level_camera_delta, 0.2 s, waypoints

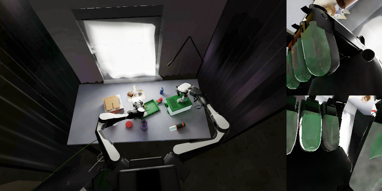R 283 1113 635, -63 72 -29, 34 -7 -94, 35, tips 47 102 70, 48 42 73, 23 73 8, 36 71 -7, 49 71 -22. L -44 1244 617, 52 84 17, -38 5 92, 20, tips 28 -96 75, 28 -47 77, 18 -73 13, 35 -70 1, 50 -70 -13. Camera 1280, -2 86 51, 100 2 0

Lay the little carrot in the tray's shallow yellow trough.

R500500500500500500505t500500500i500500500 L500501501500500500516t499496501i500503501
